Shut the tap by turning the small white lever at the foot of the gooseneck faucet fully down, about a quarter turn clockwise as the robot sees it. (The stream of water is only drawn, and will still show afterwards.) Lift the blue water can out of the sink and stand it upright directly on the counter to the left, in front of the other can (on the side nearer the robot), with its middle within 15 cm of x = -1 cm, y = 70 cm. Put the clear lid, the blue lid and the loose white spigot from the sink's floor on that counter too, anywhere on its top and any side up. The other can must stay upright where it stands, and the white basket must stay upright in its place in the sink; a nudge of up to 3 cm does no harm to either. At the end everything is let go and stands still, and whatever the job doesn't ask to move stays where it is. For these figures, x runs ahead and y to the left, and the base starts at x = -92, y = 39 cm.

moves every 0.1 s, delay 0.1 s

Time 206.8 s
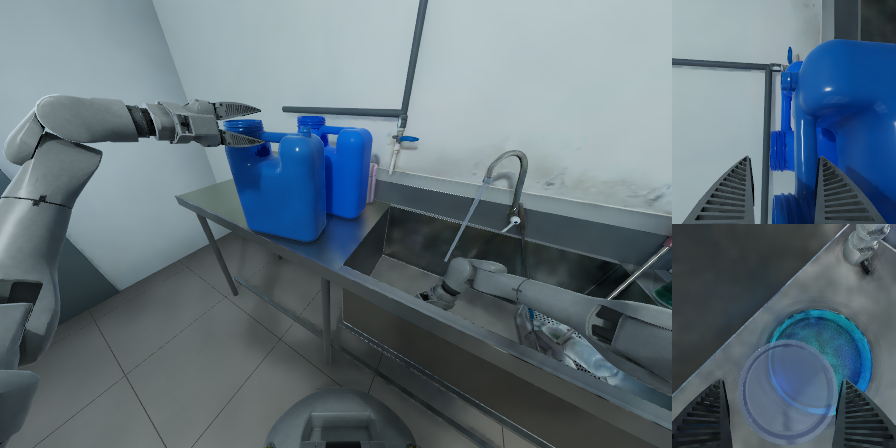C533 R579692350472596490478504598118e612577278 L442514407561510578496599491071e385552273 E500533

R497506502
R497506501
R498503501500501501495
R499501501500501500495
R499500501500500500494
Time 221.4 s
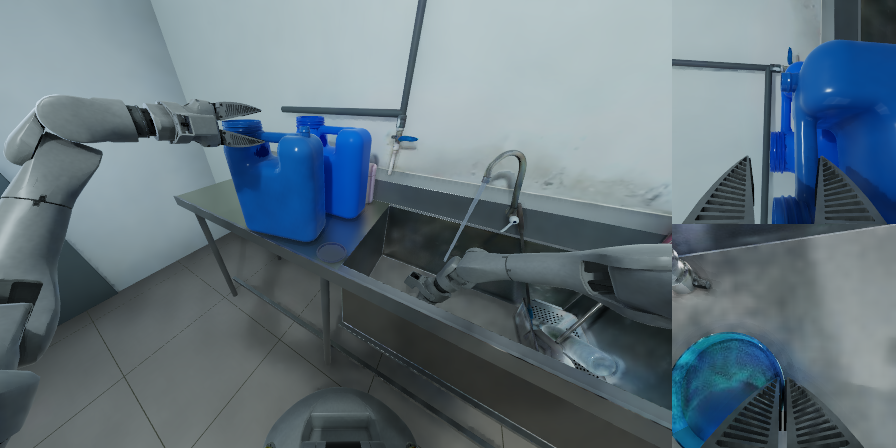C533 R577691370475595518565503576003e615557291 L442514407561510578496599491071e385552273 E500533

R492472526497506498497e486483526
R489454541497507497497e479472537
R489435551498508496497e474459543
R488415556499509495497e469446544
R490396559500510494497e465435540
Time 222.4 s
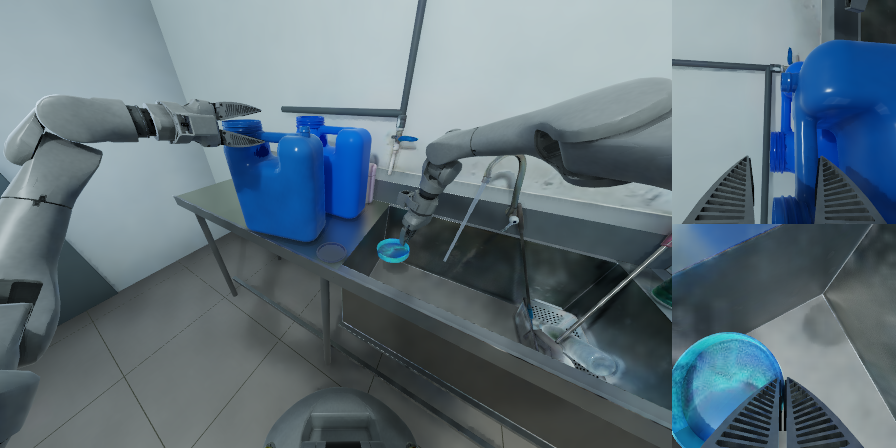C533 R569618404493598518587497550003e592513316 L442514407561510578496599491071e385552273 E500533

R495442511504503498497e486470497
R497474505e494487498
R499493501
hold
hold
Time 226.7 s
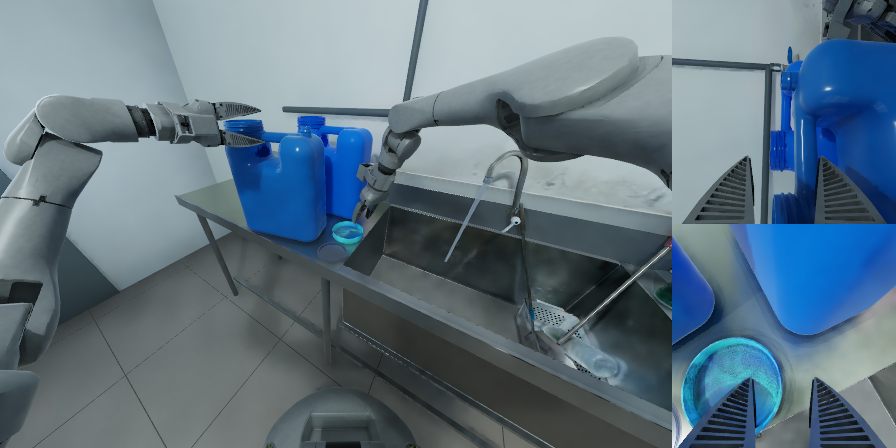C533 R525601414477593529582502557060e575506319 L442514407561510578496599491071e385552273 E500533

R497497500
R497498500
R498498500
hold
hold
hold
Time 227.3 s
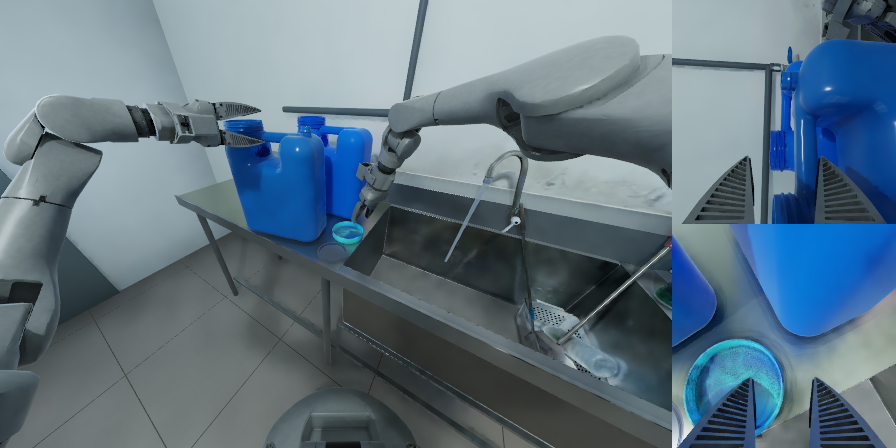C533 R524600414477593529582502557060e576506319 L442514407561510578496599491071e385552273 E500533

hold
R504499502500499501500e503500500
R517497507502498502500e515499497
R535495513504495503500e531498492
R545496509505491505500e543498487
R548497499504488506500e550499481
R545499484502485507500e552501476
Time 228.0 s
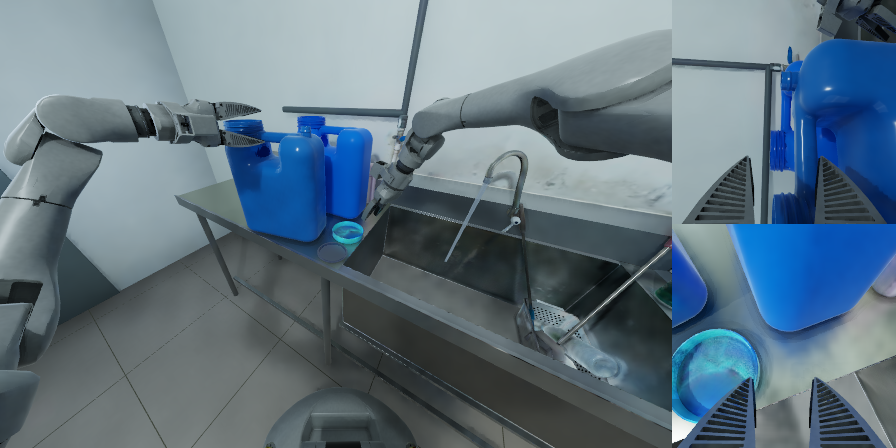C533 R537598416468590530575505566060e588506315 L442514407561510578496599491071e385552273 E500533

R539503470501484507500e549503473
R531506462500484506500e544505473
R522505463499486505500e533506477
R513504474499491503500e519505486
R506502489499496501500e508502494
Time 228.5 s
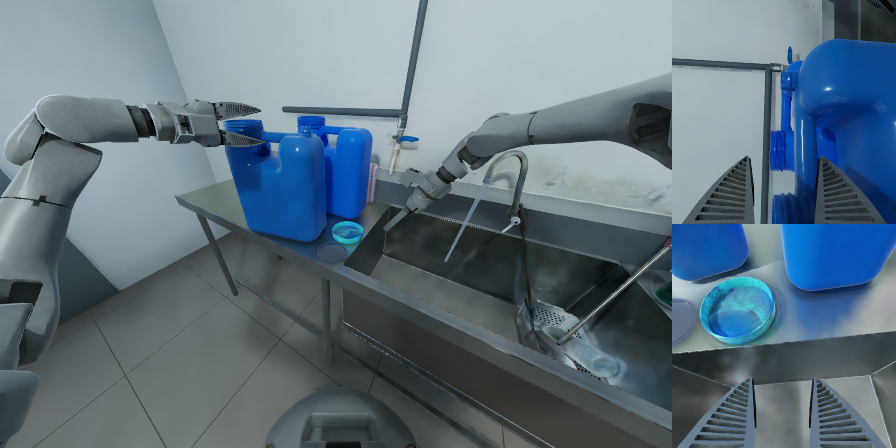C533 R552600401452586519555512583060e608507305 L442514407561510578496599491071e385552273 E500533

R503502497
R503502500
R502503499
R502503499
R502503499
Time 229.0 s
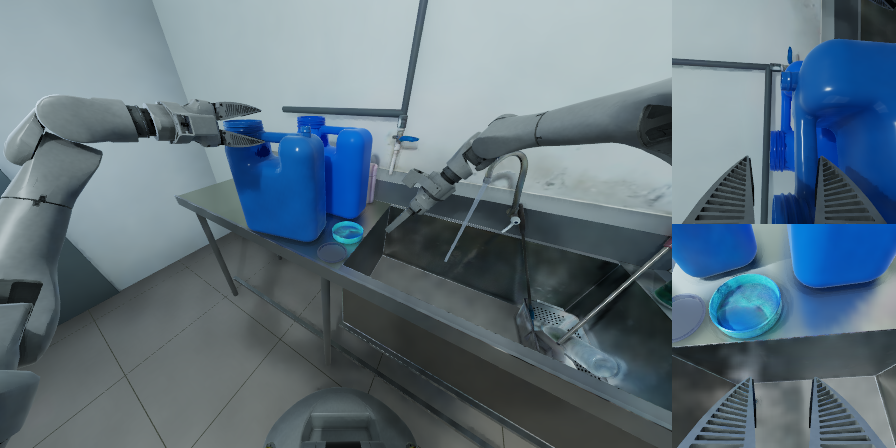C533 R553600400451585518553513584060e610508303 L442514407561510578496599491071e385552273 E500533

R501503499
R501502499
hold
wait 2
R499509500501498499500e500504501
R498532500502494497500e499514505
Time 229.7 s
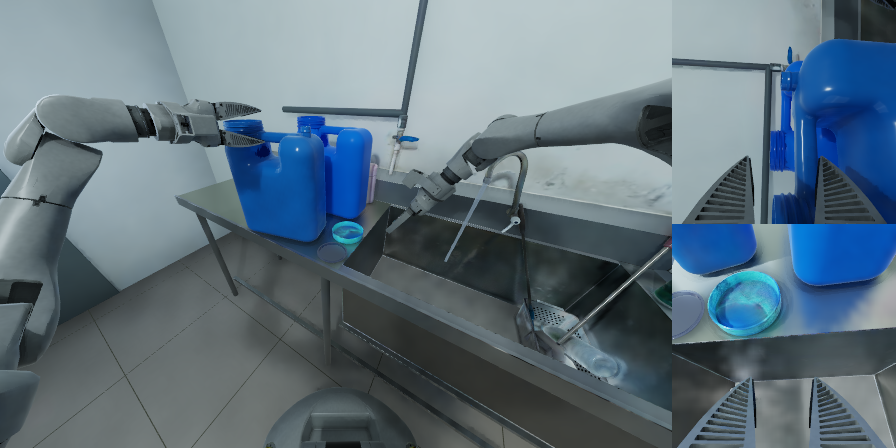C533 R553601400452586518552512584060e609509304 L442514407561510578496599491071e385552273 E500533

R494561497504488495500e497528509
R486585488504483495500e495541510
R475600473503479497500e494551509
R467606456502476500500e494556506
R461601442501475503500e494556501
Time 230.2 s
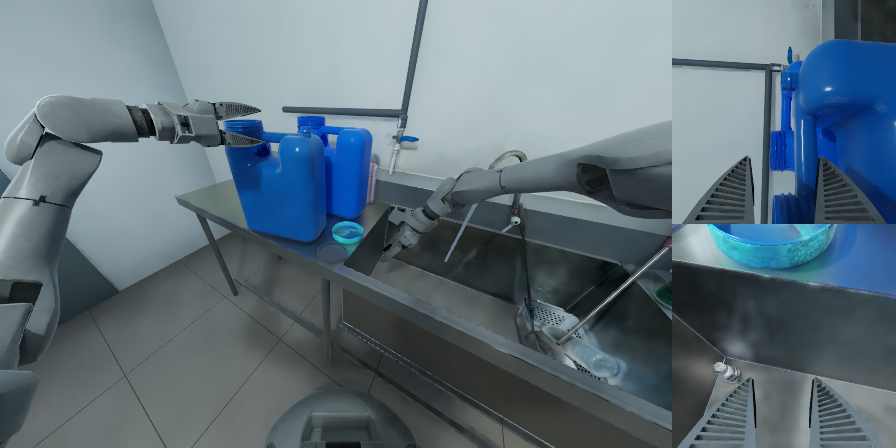C533 R547637393454588511527502596060e608525307 L442514407561510578496599491071e385552273 E500533

R460586436500478504500e494550497
R465564440499483505500e496540495
R476538458499489505500e497525496
R489515482499496503500e499511498
R498503498
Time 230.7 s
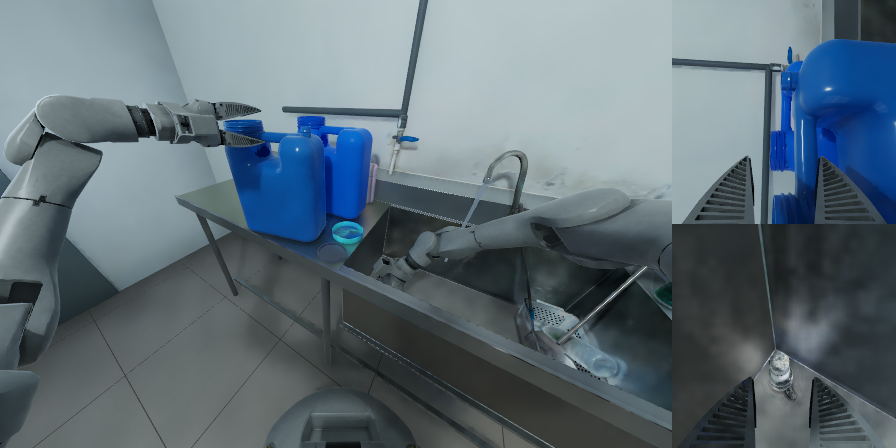C533 R533670368448585496497503600060e606544306 L442514407561510578496599491071e385552273 E500533

R500500503
R500499503
R500499503
R500499503
R500499502
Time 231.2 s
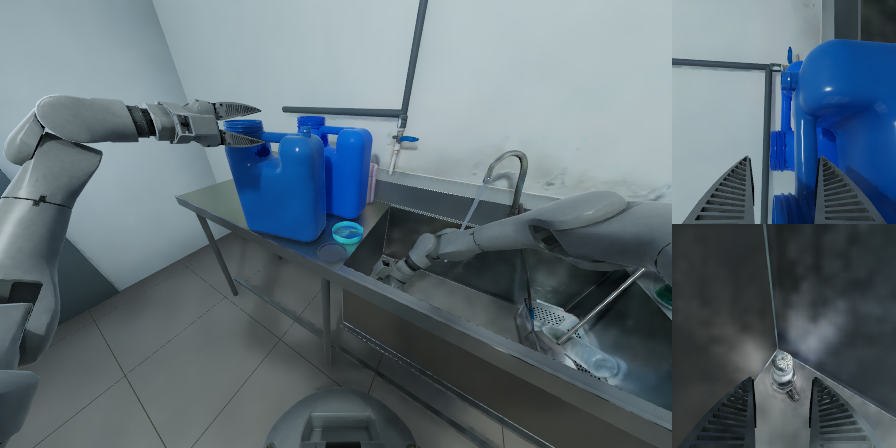C533 R533670367447585495496503600060e605545306 L442514407561510578496599491071e385552273 E500533

hold
hold
R495503501501500500495
R491507501501500499495
R488510499500500499490
R488510499500500500490
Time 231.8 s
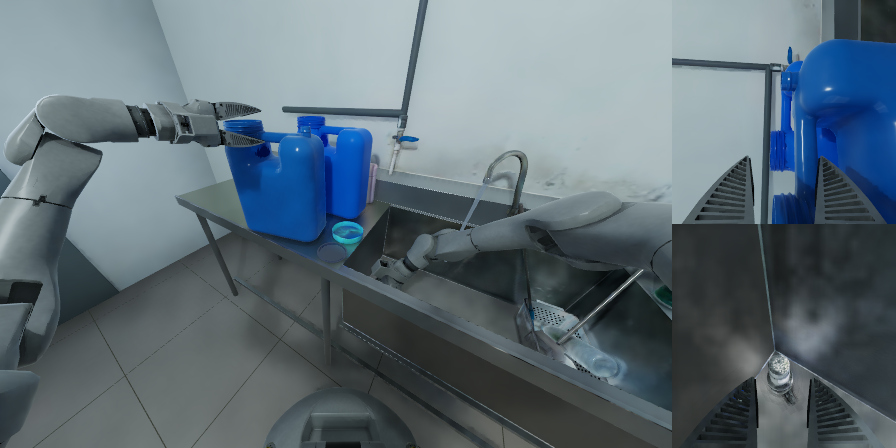C533 R530672368448585496497502600053e604546307 L442514407561510578496599491071e385552273 E500533

R491511500500500500490
R491512500
R490512500
R491511500
R491510500
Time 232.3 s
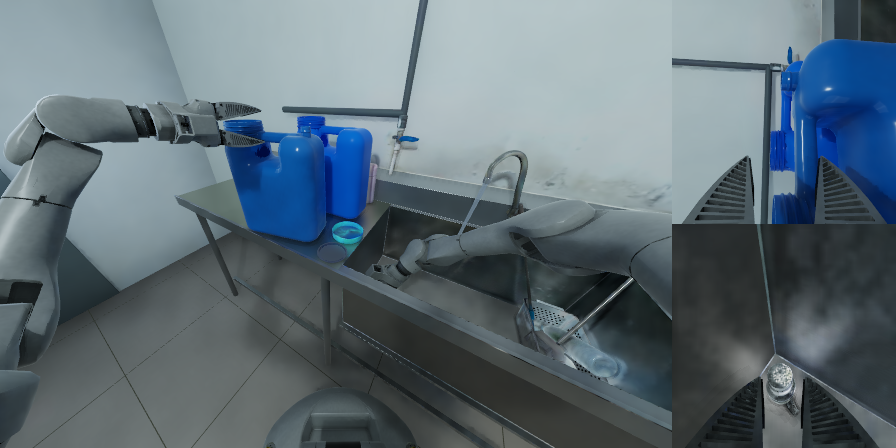C533 R527678368449586496496502600041e600550308 L442514407561510578496599491071e385552273 E500533

R491509500
R492508500
R493507500
R494505501
R495502501500501501495
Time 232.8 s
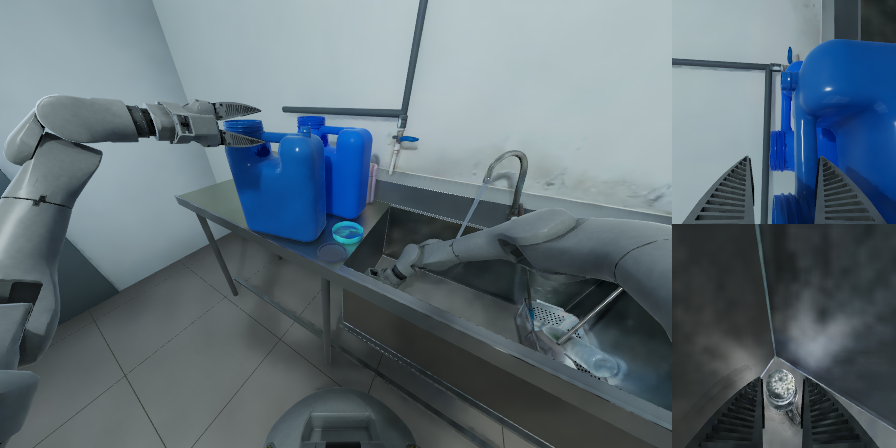C533 R524682367449586496496502600041e597554308 L442514407561510578496599491071e385552273 E500533

R496500501500501501495
R497499501500500501490
R498499500500500501490
R498499500500500501490
R498499500500500501490
